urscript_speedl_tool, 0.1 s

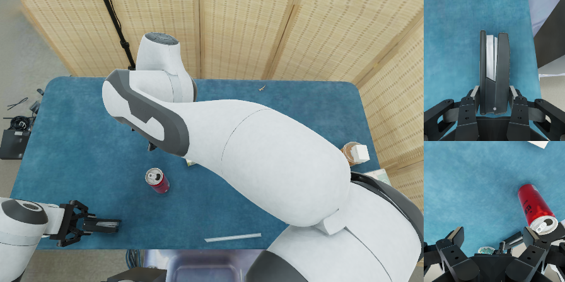R -199 637 287, -32 90 -28, 66 -1 -75, 83. L -391 807 46, 39 92 -1, -5 1 -100, 38. Camera 840, 2 92 40, 100 -2 0

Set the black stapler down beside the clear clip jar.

speedl(in_tool([0.000, 0.000, 0.000, 0.00, 0.00, 0.00]), a=5) # right
rq_move(6) # right
speedl(in_tool([0.000, 0.000, 0.000, 0.00, 0.00, 0.00]), a=5) # left
rq_move(254) # left
